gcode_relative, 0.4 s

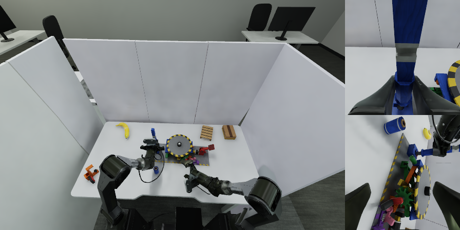R 243 -32 114, 58 64 -50, 46 25 85, 98. L 417 169 123, 91 -2 -41, -1 -100 2, 26. Camera -95 19 944, 68 4 -73, 5 -100 0

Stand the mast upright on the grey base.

T1 G91 G1 X0.0 Y0.0 Z0.0 A0.0 B0.0 C0.0 S98.4
T2 G91 G1 X-3.5 Y2.1 Z0.9 A0.6 B1.3 C0.8 S13.6
